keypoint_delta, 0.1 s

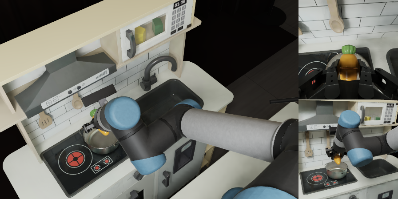R -153 806 582, -33 80 50, 83 0 55, 35. Camera 914, 0 77 64, 100 0 0

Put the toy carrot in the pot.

R499510500530502517472501479
